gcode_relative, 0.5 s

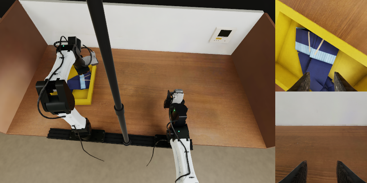R 244 -225 188, 99 8 -12, 7 -100 -3, 35. L 351 305 202, 31 7 -95, -78 -56 -29, 32. Camera -192 -47 912, 51 2 -86, 7 -100 2

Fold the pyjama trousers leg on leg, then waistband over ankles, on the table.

T1 G91 G1 X0.0 Y0.0 Z0.0 A0.0 B0.0 C0.0 S34.9
T2 G91 G1 X0.6 Y36.2 Z-82.8 A-6.1 B4.6 C46.0 S32.0
